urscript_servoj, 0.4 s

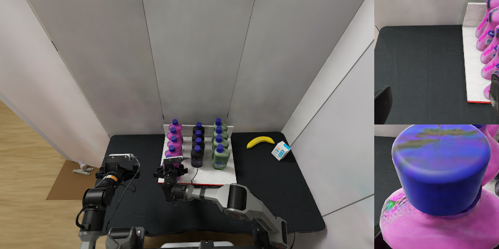R joints 73 129 -100 -62 59 97, 311 132 144, 78 8 -62, 11 -99 2, 78. L joints 1 40 -44 -1 47 1, 233 310 303, 77 0 -64, 1 -100 1, 99. Camera -115 41 975, 65 0 -76, -2 -100 -2
servoj([1.2654, 2.2582, -1.7375, -1.0771, 1.0324, 1.6932]) # right
rq_move(56) # right
servoj([0.0117, 0.7011, -0.7746, -0.0160, 0.8240, 0.0163]) # left
rq_move(2) # left

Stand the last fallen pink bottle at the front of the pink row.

servoj([1.2584, 2.2766, -1.7402, -1.0654, 1.0168, 1.6993]) # right
rq_move(1) # right
rq_move(0) # left
